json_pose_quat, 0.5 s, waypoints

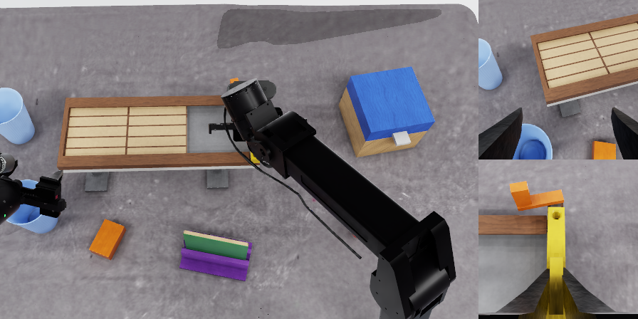R 447 -99 142, 65 -1 -76, -2 -100 0, 10. L 311 262 233, 73 -22 -64, -28 -96 0, 72. Camera -13 -14 928, 43 -6 -90, -6 -100 4
{"right": {"position": [0.447, -0.099, 0.142], "rotation": [0.002, 0.938, -0.008, 0.346], "gripper": 0.010}, "left": {"position": [0.311, 0.262, 0.233], "rotation": [0.061, 0.897, -0.130, 0.418], "gripper": 0.072}}

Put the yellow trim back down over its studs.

{"right": {"position": [0.447, -0.099, 0.130], "rotation": [0.001, 0.939, -0.008, 0.344], "gripper": 0.000}, "left": {"rotation": [0.060, 0.897, -0.130, 0.419]}}
